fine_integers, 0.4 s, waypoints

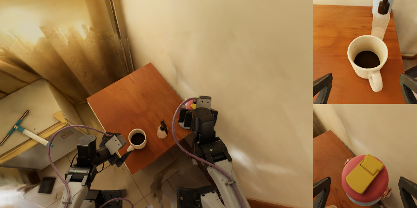R 346 -199 245, 82 -10 -56, -12 -99 0, 90. L 229 109 131, 49 -65 -58, -80 -60 0, 90. Camera 78 -18 927, 39 -2 -92, -3 -100 2
34596,-19879,24534,27222,-1666,14387,8960,22932,10894,13150,22191,-11069,11394,8960

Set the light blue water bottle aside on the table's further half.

37066,-19942,22476,27271,-1280,14485,8960,22932,10899,13144,22188,-11093,11396,8960
